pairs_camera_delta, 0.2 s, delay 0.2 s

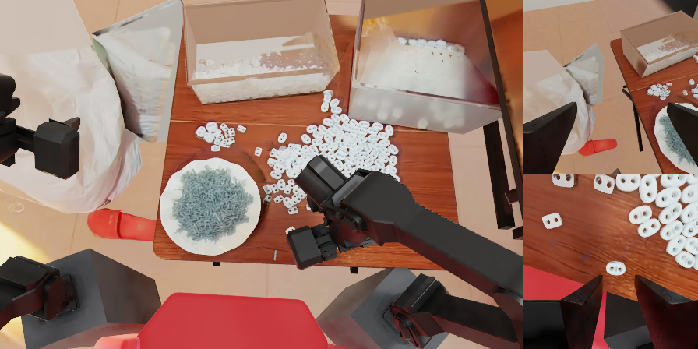R 136 121 740, -1 35 94, 94 -30 12, 30. L -293 -81 556, 21 -45 87, 95 30 -8, 86. Camera 774, 1 -35 -94

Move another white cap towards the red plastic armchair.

R: position x=+53 y=-21 z=+3 rotation rx=-0.2 ry=+9.8 rz=+26.0 grip=+1
